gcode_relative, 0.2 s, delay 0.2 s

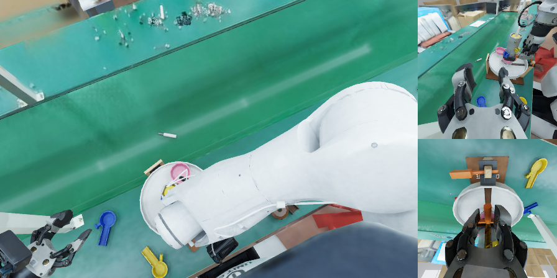R 255 35 194, 2 0 -100, -25 97 0, 30. L 349 272 307, 43 -88 -20, -90 -44 -2, 52. Camera 216 4 910, 29 -14 -95, -44 -90 0

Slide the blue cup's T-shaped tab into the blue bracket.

T1 G91 G1 X4.0 Y-14.4 Z18.0 A-0.8 B0.1 C-0.4 S31.0
T2 G91 G1 X2.5 Y0.3 Z-15.0 A4.4 B1.5 C0.6 S61.4
